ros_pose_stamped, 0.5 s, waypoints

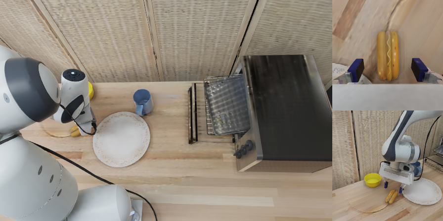R 362 193 67, -17 30 -94, 87 50 0, 80. Camera -1 -250 919, 44 7 -89, 3 -100 -6
pose: {position: {x: 0.3616, y: 0.1930, z: 0.0666}, orientation: {x: -0.493, y: -0.852, z: -0.090, w: 0.152}}
gripper: {position: 0.0804}

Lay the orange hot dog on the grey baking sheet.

pose: {position: {x: 0.3545, y: 0.2069, z: 0.0205}, orientation: {x: -0.492, y: -0.853, z: -0.087, w: 0.153}}
